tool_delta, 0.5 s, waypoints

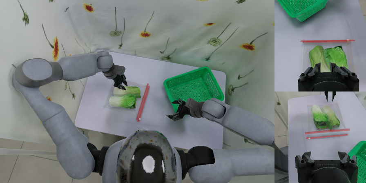R 193 1071 257, -51 83 22, 39 0 92, 80. L -62 1111 406, 35 93 -11, -29 0 -96, 27. Camera 1280, 1 95 32, 100 -1 0

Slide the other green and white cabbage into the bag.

R500500500500500500501 L488493485501504501501
